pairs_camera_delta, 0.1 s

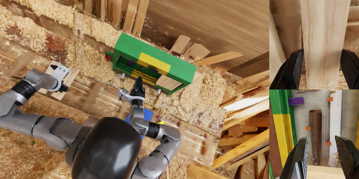R 16 -43 733, 5 -89 46, 30 -43 -85, 34. L -349 -16 774, -6 11 99, 88 48 1, 46. Camera 857, 16 -23 -96

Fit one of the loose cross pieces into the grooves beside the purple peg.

R: position x=+3 y=+33 z=+8 rotation rx=-10.5 ry=-7.9 rz=-2.1 grip=+29 | L: position x=+35 y=-15 z=-9 rotation rx=+12.6 ry=+8.5 rz=+2.2 grip=-46
